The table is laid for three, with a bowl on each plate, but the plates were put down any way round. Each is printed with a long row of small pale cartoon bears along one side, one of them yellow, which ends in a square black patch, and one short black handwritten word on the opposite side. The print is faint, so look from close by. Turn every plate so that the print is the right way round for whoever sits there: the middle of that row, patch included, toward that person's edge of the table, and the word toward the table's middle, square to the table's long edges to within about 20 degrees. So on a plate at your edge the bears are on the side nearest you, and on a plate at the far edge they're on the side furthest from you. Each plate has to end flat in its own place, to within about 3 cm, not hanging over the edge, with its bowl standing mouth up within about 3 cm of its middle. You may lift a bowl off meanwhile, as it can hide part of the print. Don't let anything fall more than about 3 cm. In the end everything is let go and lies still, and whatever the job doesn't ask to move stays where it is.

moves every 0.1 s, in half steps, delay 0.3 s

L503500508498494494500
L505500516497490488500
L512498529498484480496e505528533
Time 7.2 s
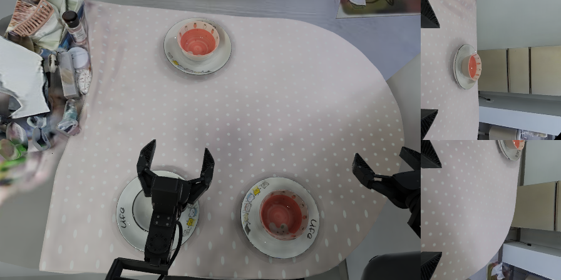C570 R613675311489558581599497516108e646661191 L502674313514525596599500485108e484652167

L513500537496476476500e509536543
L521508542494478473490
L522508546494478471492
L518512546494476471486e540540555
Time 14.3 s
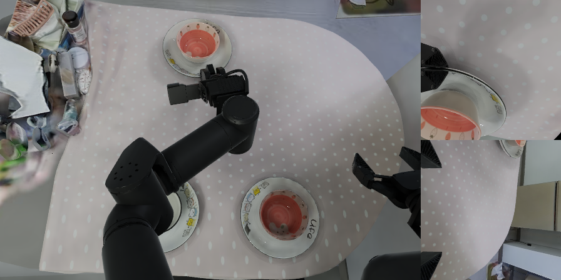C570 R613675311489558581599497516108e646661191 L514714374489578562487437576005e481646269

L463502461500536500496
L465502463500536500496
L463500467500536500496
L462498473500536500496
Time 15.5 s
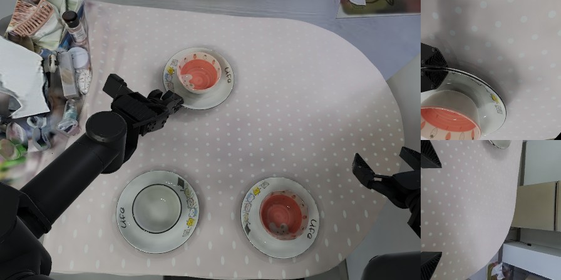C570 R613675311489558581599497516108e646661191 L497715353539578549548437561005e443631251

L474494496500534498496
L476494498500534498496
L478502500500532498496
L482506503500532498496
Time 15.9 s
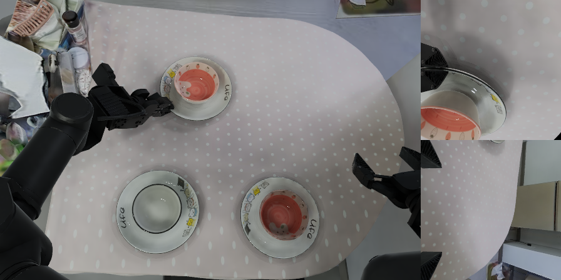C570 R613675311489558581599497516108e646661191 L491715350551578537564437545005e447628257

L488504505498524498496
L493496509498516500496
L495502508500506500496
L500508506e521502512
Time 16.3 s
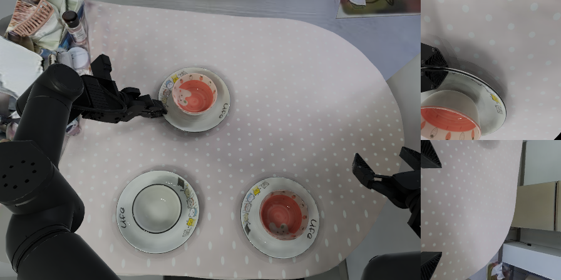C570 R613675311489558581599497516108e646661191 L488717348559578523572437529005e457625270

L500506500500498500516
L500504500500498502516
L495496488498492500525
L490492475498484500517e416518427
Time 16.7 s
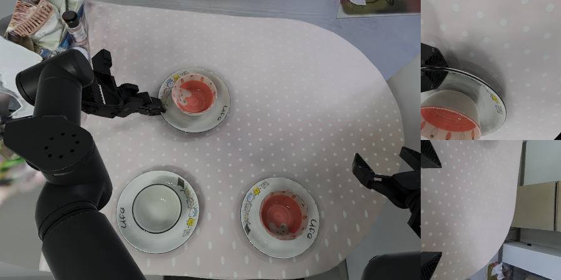C570 R613675311489558581599497516108e646661191 L487717350559578522573437526006e463624275

L485482461498472500510
L494476447498464498500
L509490439496464498500
L521504439496464498500
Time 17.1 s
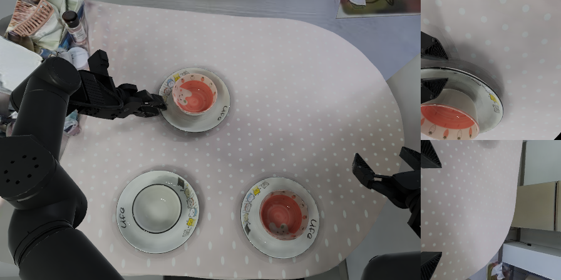C570 R613675311489558581599497516108e646661191 L486713349555578529570437534030e451625264

L532512446496464498500
L530514448494464500500
L536512453494464500500
L538512455494462500500
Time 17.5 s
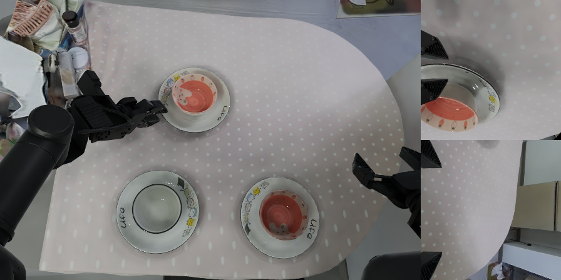C570 R613675311489558581599497516108e646661191 L487710341546577545557436552031e436624242

L540512457494462500500
L541514459494464498500
L545514464494464498500
L547516464494464498500e530568496
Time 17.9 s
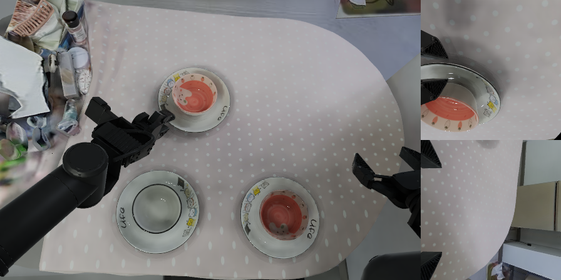C570 R613675311489558581599497516108e646661191 L493710336531577556540436566031e434625235

L551514468494464498500e544582502
L548516472494462496500
L550514478494462496500
L550518476494462498500
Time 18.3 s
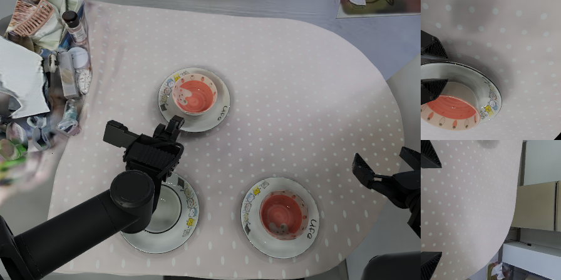C570 R613675311489558581599497516108e646661191 L500710333515577563521436574031e439635235

L551514484494462498500
L551518488494464498500
L548514496496464498500e611556547
L546514496494462500500e624558532
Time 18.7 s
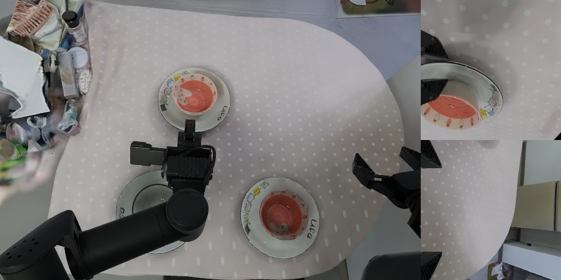C570 R613675311489558581599497516108e646661191 L509710331497577564498436577031e455650241

L529518492494478500500
L525522494494480500500
L516518497494474500500
L528520496494476498500
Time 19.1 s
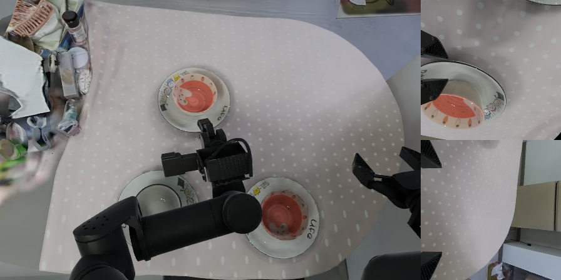C570 R613675311489558581599497516108e646661191 L517710332484576563480435574031e475660249

L511520491494486500500
L509520491492488499500
L508516495494486500500e556520476
L514516495494484498500e567520471
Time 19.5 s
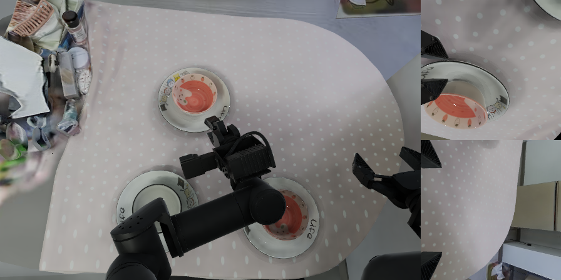C570 R613675311489558581599497516108e646661191 L521710333475576560470435570031e489665248

L511524487492484497500
L511522491494484498500
L511518493494488498500
L507512493494494500500e536508481
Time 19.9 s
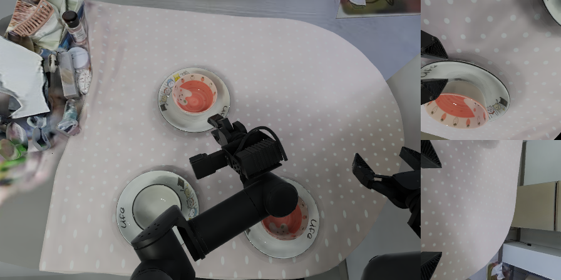C570 R613675311489558581599497516108e646661191 L523709335470576557463435567031e499667246

L501512492e522508476
L501522482492498497500
L501518486
L503516488
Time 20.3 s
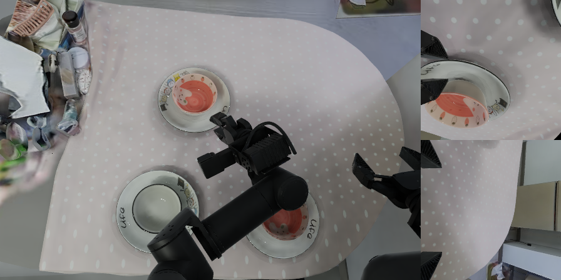C570 R613675311489558581599497516108e646661191 L524710335466576555460435565031e505667246

L503514488
L501510492
L500506496
L500504498
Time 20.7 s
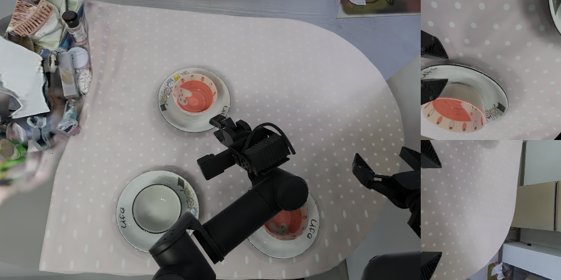C570 R613675311489558581599497516108e646661191 L524711334467577554460437566031e506668244

hold
hold
L496512502
L490522505
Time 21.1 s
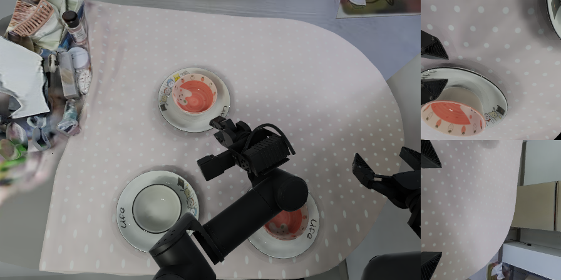C570 R613675311489558581599497516108e646661191 L524712334467578553459437566031e506668244

L485524511500500500487e510506481
L487522513500500500487e514506479
L494522505500498498490
L494512505500498500478
L498508504500500500480
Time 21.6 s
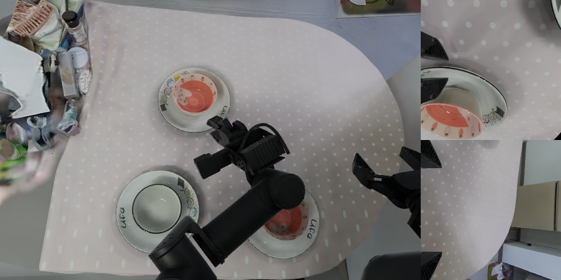C570 R613675311489558581599497516108e646661191 L522716336467578554460437567022e507668242

L498500504500500500488
hold
L500486498
L500472500
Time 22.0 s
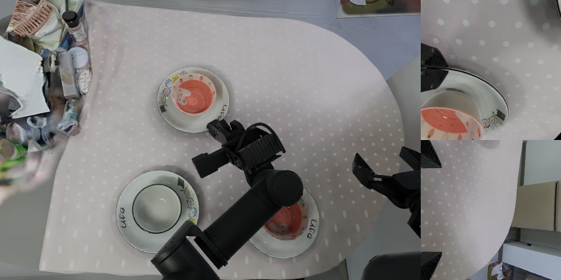C570 R613675311489558581599497516108e646661191 L521717337467577554459437566004e508669241

L498476506
L497480512506500502496
L497482512508500503496
L499484512506500502496
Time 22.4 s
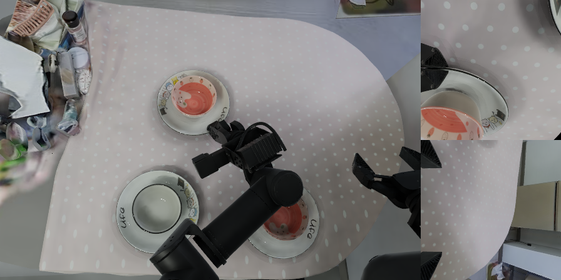C570 R613675311489558581599497516108e646661191 L521716335468580551458439568004e507668242

L499486510
L499486508
L499488508
L502494504
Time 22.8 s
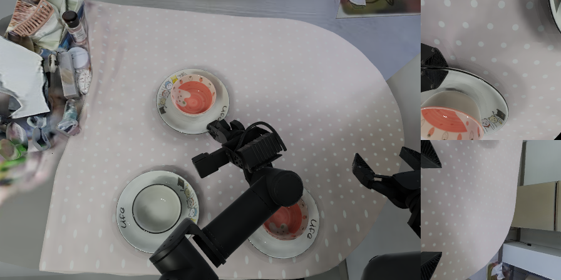C570 R613675311489558581599497516108e646661191 L521716336467579552459438567004e507668242

L500496504
hold
hold
hold
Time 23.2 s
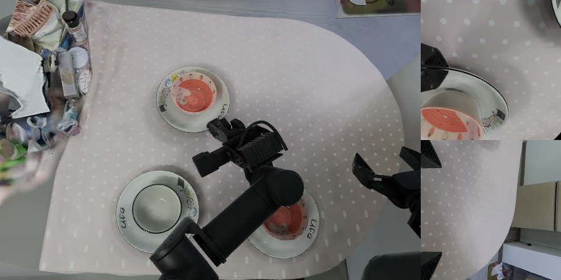C570 R613675311489558581599497516108e646661191 L521715337467578553459437566004e507668242

hold
L495500508500508500496
L489500515500518500496
L476500528502528500496
L471502536500536500496
L465498541500538500496
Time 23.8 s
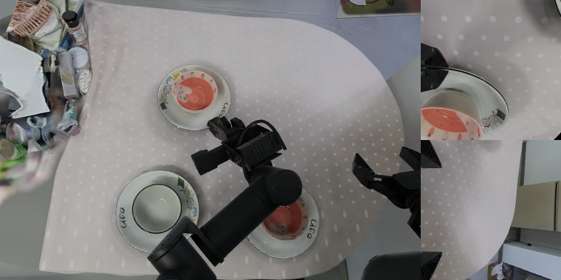C570 R613675311489558581599497516108e646661191 L521714339470578555463437569004e502668242

L460496545502538500496
L460496547502538500496
L460496549500538500496
L457494555500536500496
